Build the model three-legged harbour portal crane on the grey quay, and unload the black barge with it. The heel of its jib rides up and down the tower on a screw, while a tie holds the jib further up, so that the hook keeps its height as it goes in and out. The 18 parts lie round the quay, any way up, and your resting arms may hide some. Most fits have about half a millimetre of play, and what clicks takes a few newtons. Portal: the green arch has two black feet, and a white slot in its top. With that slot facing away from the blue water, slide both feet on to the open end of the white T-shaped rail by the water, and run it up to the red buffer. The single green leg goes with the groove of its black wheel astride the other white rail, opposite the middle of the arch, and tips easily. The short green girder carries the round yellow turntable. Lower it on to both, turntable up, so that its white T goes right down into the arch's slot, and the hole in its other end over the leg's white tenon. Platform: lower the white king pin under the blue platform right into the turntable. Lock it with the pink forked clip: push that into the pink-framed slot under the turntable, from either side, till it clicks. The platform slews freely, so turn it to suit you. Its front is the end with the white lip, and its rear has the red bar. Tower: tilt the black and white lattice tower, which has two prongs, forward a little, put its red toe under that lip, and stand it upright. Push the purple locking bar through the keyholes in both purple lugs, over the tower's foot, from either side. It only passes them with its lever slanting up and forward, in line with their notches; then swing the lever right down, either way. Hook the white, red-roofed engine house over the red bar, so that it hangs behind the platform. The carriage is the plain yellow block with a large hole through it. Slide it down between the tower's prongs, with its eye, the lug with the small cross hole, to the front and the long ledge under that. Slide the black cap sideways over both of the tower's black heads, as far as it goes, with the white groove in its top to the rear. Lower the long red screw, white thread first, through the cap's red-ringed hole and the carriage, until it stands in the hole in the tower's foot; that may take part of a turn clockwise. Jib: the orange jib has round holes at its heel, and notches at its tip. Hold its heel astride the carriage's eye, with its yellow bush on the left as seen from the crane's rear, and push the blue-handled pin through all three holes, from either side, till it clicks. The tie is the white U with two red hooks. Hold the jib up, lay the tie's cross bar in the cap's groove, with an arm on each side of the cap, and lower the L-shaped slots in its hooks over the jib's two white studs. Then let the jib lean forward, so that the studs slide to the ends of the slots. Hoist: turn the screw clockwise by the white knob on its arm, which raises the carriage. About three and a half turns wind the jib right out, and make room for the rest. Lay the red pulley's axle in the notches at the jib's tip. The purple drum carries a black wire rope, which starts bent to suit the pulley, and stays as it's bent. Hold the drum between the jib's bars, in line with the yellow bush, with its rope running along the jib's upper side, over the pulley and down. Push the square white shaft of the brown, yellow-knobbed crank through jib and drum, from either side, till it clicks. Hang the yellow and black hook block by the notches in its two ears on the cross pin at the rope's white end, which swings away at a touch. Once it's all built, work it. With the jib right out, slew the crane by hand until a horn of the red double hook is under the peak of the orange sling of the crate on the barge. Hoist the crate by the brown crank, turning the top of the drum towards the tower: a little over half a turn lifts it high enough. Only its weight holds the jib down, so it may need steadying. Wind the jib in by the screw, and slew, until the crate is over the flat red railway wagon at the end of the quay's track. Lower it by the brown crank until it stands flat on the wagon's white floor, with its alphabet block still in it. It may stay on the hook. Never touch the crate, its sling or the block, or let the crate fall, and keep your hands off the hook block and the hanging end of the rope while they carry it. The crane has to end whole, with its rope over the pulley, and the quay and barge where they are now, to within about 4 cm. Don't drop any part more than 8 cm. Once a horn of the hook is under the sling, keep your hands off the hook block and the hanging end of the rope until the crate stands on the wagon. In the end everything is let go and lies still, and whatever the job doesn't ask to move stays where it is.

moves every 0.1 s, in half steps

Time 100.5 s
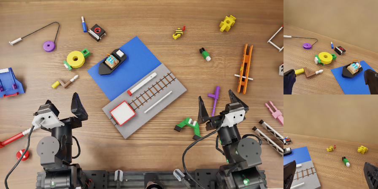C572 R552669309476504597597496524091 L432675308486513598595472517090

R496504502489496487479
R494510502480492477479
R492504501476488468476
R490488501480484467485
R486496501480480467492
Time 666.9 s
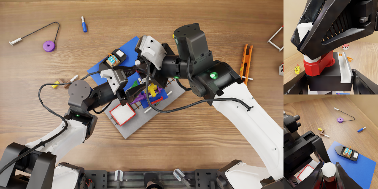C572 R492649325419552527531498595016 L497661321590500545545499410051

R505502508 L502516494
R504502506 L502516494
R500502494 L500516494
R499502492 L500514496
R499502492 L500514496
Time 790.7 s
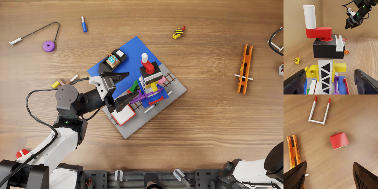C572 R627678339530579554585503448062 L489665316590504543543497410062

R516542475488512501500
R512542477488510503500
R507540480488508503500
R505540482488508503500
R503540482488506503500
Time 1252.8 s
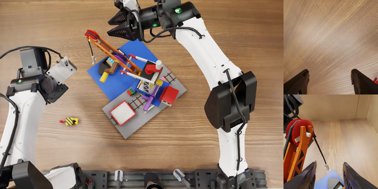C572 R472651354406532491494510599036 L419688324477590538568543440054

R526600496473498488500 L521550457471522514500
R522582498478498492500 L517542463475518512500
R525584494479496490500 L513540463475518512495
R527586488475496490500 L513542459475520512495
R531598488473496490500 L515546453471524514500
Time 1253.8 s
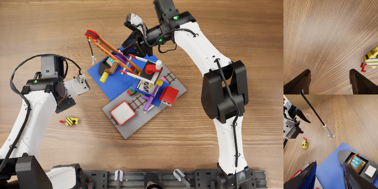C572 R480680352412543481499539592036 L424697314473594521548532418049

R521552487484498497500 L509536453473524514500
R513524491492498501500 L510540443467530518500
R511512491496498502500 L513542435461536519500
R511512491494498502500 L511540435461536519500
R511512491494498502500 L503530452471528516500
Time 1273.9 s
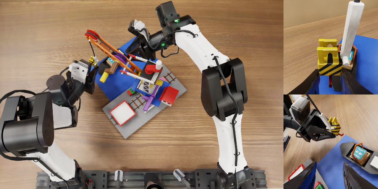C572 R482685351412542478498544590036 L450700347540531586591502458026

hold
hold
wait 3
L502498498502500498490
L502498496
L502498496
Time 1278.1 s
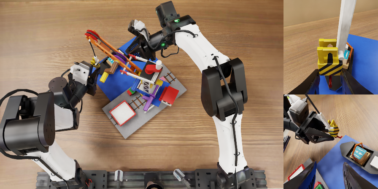C572 R482685351412542478498544590036 L451701346540530586591500458026

L500488502
L500488502
L500488502
L500490502
L500494502
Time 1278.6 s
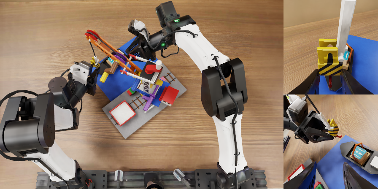C572 R482685351412542478498544590036 L451700346540530586591500458026

L502496502
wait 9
L502496502
L504494502502500502490
L504496502
L504498500
L506500498
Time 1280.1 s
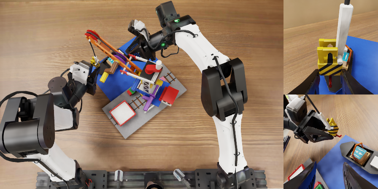C572 R482685351412542478498544590036 L452699346541529586590501457025

L506500498
L506500498
L504502498
L504504498
L502504498
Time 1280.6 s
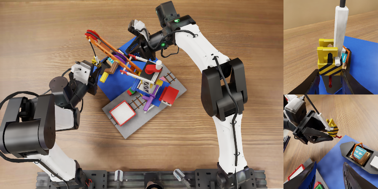C572 R482685351412542478498544590036 L453699346541529586590501456025

L500504498
L498504498
L498504498
L500504496
L500502496
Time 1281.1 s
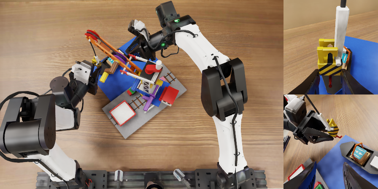C572 R482685351412542478498544590036 L453699346540529587590502457025

L500504496
L500504496
L500504496
L500502496
hold
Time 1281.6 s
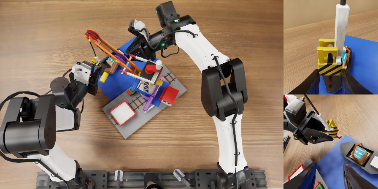C572 R482685351412542478498544590036 L453699346540530587591502458025

hold
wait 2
L500500500502500498490
L502502502
L502508500500498496490
L504514498
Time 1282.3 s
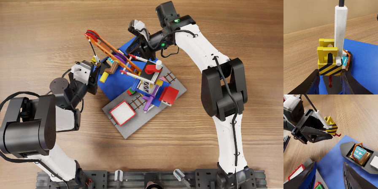C572 R482685351412542478498544590036 L453696346540525588591504458026

L504522496492498495490
L506528496490498497490
L506526496492498497490
L506526494492498497490
L504526494492498497490
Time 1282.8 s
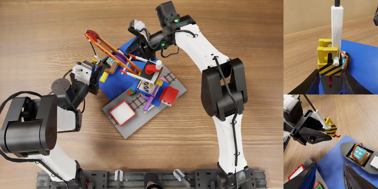C572 R482685351412542478498544590036 L454696346540525588591503458026

L504526494492498497490
L504526496492498499490
L504526496492498499490
L502526496492498499490
L500526496492498499490
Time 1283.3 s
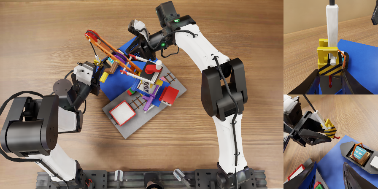C572 R482685351412542478498544590036 L455697345540525588591503458026

L500524498492500499490
L500524498492500497490
L500522498492500497490
L500518498494500500490
L500510500
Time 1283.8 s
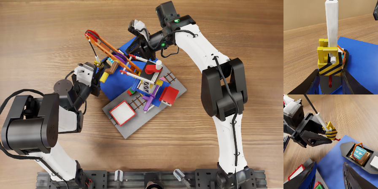C572 R482685351412542478498544590036 L455699345540527588591501458026

L500506500
L500504500
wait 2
L502500500
L504500498498502498490
L506500498
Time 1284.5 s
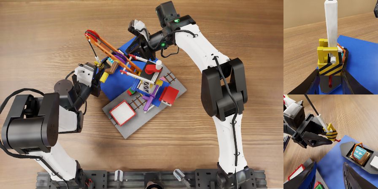C572 R482685351412542478498544590036 L455700345540528587591501458026

L508498497500504498490
L508496497
L508496497500504498490
L508496497
L508496497
L508496497
L508496497
L506496496
L504496498
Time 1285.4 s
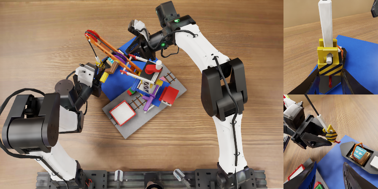C572 R482685351412542478498544590036 L456700344541528587590500457026

L502496498
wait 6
L500496502
L500496502
L496498502
L492500503
L492502501
L494504502
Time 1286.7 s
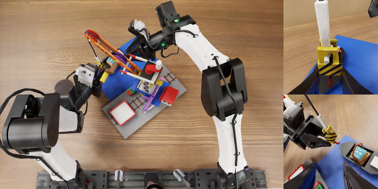C572 R482685351412542478498544590036 L457700344543528586590499456026

L494506504
L494510504
L494512504
L494516504
L492520501
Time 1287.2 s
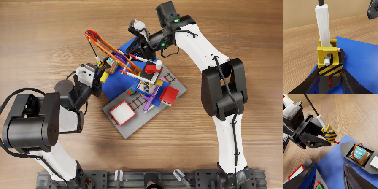C572 R482685351412542478498544590036 L457699344543527586590500455026

L492518501
L492516501
L492516501
L492516501
L494514502
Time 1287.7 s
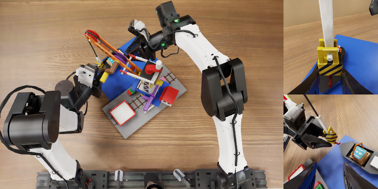C572 R482685351412542478498544590036 L457701344543528586590499456026

L496506502
hold
hold
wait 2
L500498502500500500514
L500498502500500500514
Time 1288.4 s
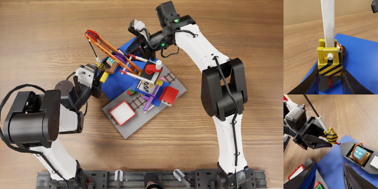C572 R482685351412542478498544590036 L456702344542528586590499456032

L500498502500500500512
hold
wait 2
L496496494
L493494485
L486490471
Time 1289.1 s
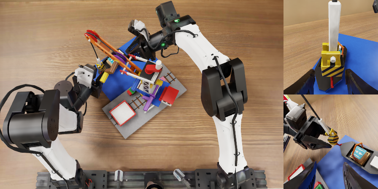C572 R482685351412542478498544590036 L455701344542528586590499457038

L485488459
L489488457
L495492462
L496494466
L496494468
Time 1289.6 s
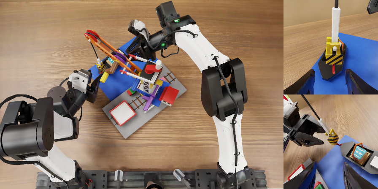C572 R482685351412542478498544590036 L452699338542528587590499457038

L498494470
L500496470
L498498472
L498498474
L502500478
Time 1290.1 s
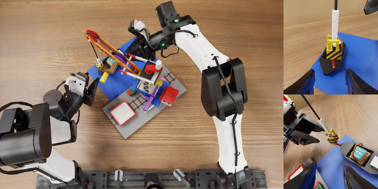C572 R482685351412542478498544590036 L450698335542527587590499457038

L505500482
L505504484
L505502486
L503504486
L503502486
